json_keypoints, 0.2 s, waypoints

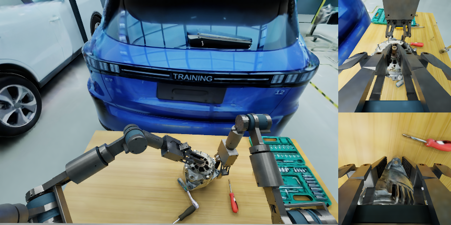R 438 -249 52, -1 3 -100, -99 -14 1, 41. L 442 -148 161, 9 -77 -64, -99 -11 0, 13. Base. Camera 50 -2 818, 73 0 -68, 0 -100 1
{"right": {"points": [439.4, -252.5, 171.5, 468.0, -244.5, 51.3, 407.8, -252.7, 51.8]}, "left": {"points": [432.0, -55.8, 237.5, 425.7, -149.6, 161.0, 458.9, -145.8, 161.0]}, "base": [0.0, 0.0, 0.000]}

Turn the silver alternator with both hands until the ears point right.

{"right": {"points": [451.6, -251.6, 170.9, 476.6, -241.2, 50.6, 421.2, -255.2, 51.4]}, "left": {"points": [427.8, -55.3, 236.6, 428.4, -148.7, 160.2, 454.2, -145.1, 160.3]}, "base": [-0.1, 0.1, 0.001]}
